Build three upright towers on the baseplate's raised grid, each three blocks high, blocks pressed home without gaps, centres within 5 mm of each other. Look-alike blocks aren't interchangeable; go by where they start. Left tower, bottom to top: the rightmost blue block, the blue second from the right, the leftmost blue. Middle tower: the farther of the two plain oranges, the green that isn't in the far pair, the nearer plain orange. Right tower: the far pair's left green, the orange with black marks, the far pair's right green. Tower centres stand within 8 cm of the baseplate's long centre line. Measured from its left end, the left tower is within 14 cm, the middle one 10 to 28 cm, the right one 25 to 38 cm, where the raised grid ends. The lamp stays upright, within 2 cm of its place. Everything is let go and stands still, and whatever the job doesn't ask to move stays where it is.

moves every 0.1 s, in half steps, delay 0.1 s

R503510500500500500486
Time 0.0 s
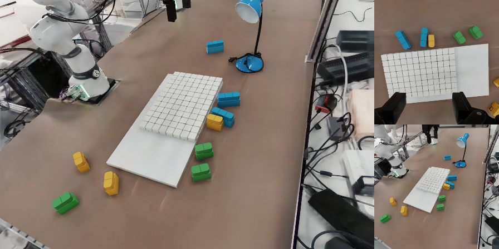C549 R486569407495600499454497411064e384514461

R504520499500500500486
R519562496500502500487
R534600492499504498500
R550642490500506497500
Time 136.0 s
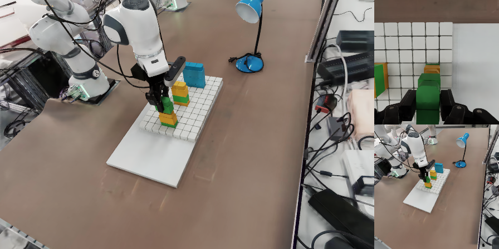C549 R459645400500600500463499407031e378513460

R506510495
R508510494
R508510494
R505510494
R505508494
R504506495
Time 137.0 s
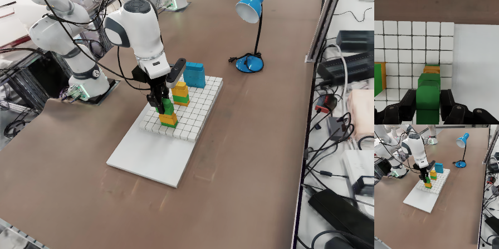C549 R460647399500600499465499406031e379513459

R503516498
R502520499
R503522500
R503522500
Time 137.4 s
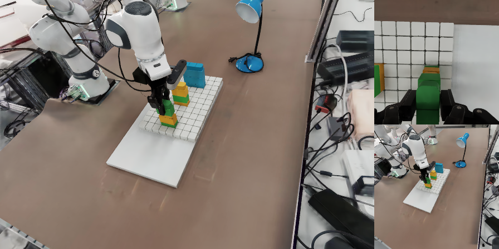C549 R460649399499600499466499406031e380514459

R501520502
R501520502
R501520502
R500520503
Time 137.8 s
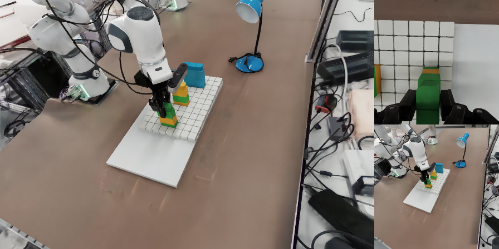C549 R460652399499600499466499406031e382514458

R501524504
R501530504
R501530504
R501530504
R501528504
R501528504
R501528504
R501528504
R501528504
R499528506
R500514503503502498520
R500498500503502498520
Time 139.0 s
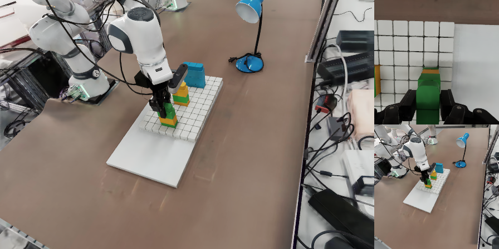C549 R460652399499600499466499406031e382514458

R500484500503502498520
R500470500503502498514
R501426504503502498509
R497384510504502499505
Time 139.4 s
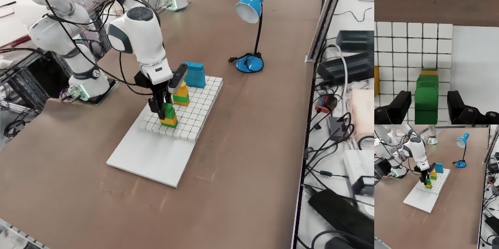C549 R461651397500600498466498406051e381514458

R485350536504504499505
R475330561
R462356596502506499500
R455390621500510500500
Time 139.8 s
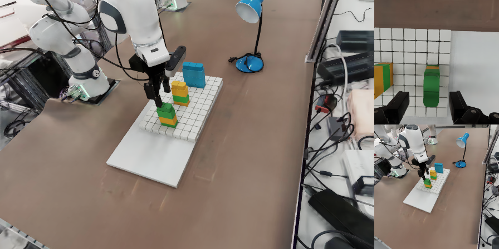C549 R461630401501600500466500406056e372511464

R455440611498510501500
R456478588500508503500
R461498554498508504500
R467504529498508504500
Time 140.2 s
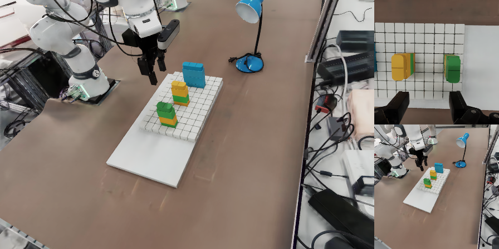C549 R458622413502600500465501406056e361509471

R476502518498508504500
R481498514498506504500
R484496512497506502500
R484494512497506502500
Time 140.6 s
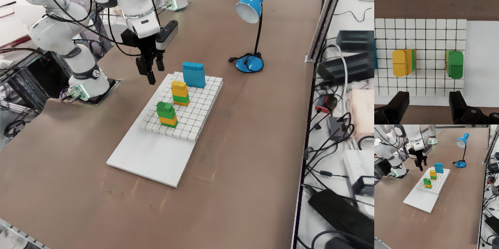C549 R457623414501600500464501407056e360509472

R484494512
R486494511
R489494508
R492496503
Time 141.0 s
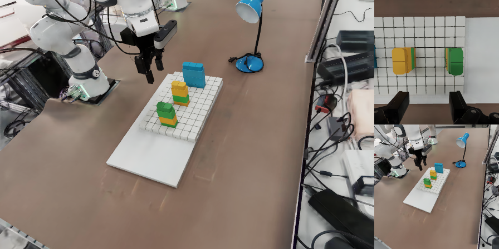C549 R456623415500600499462499407056e359509472

hold
hold
R502502496
R502502496
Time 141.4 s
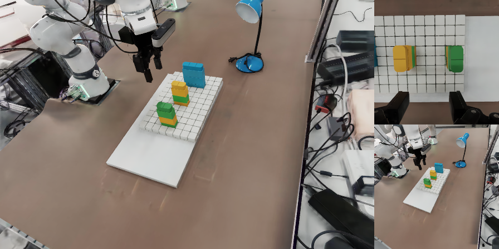C549 R454622416500600499462499408056e357509473

R502502496
R502502496
R502502496
R502502496
R502502496
R503502498
R503502498
R503502498
R503502498
R503502498
R503502498
R503500498
R505498496
R506498498
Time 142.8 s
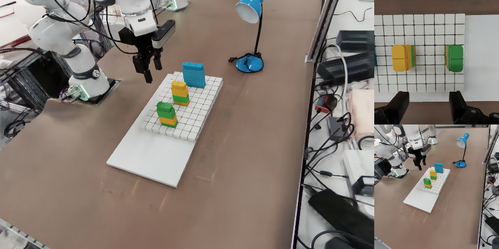C549 R454623416500600499462499408056e358509473

R504498499
hold
hold
hold
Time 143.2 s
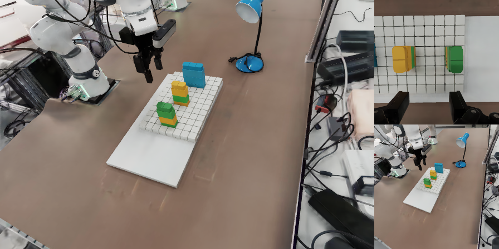C549 R455622416500600499462499408056e358509473

hold
hold
hold
hold
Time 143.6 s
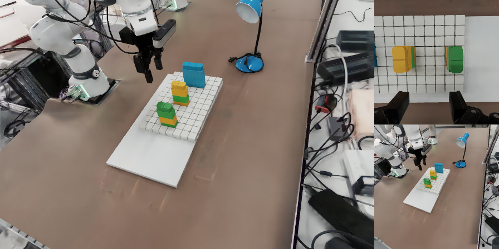C549 R455622416500600499462499408056e358509473

hold
hold
hold
hold
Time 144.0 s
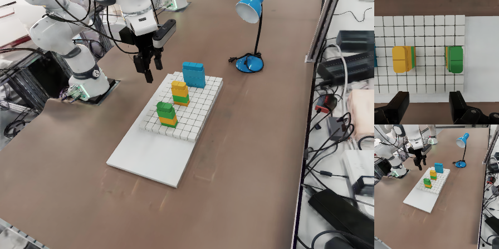C549 R455622416500600499462499408056e358509473

hold
hold
hold
hold
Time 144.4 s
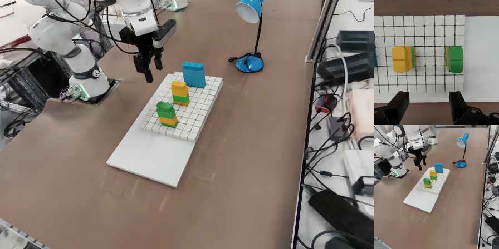C549 R455622416500600499462499408056e358509473

done
